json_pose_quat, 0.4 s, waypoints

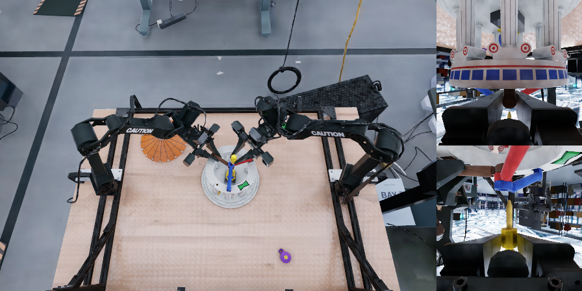R 44 -32 241, -62 76 -20, -77 -64 -3, 20. L 81 29 152, -54 -76 -36, 82 -58 1, 13. Camera -265 1 1040, 41 3 -91, 1 -100 -2
{"right": {"position": [0.044, -0.032, 0.241], "rotation": [0.279, -0.706, 0.322, 0.566], "gripper": 0.020}, "left": {"position": [0.081, 0.029, 0.152], "rotation": [0.263, 0.732, 0.378, -0.502], "gripper": 0.013}}

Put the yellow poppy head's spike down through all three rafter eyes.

{"right": {"position": [0.049, -0.026, 0.236], "rotation": [0.279, -0.693, 0.328, 0.578], "gripper": 0.000}, "left": {"position": [0.082, 0.029, 0.152], "rotation": [0.263, 0.732, 0.377, -0.503], "gripper": 0.000}}
